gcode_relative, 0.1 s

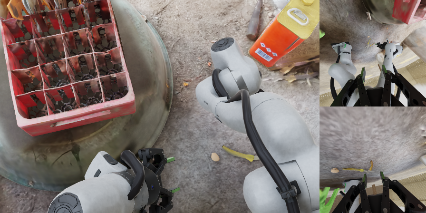R 436 -275 79, -45 -43 -78, 60 -80 10, 50. L 212 34 503, 27 -54 -80, 96 18 20, 60. Camera 116 120 1442, 26 -6 -96, -1 -100 6

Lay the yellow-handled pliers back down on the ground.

T1 G91 G1 X0.6 Y0.9 Z18.7 A0.0 B-0.2 C0.1 S54.9
T2 G91 G1 X0.0 Y0.0 Z0.0 A0.0 B0.0 C0.0 S59.9
